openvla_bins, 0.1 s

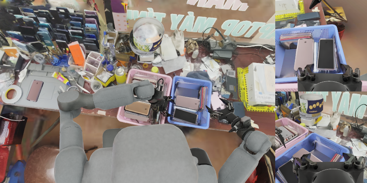R 416 60 1127, -37 -52 77, 88 -45 11, 89. L 207 107 1193, 64 39 66, -27 92 -28, 75. Camera 1322, 0 -29 -96

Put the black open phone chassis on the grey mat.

128 128 128 128 128 128 255 138 132 131 128 129 130 215
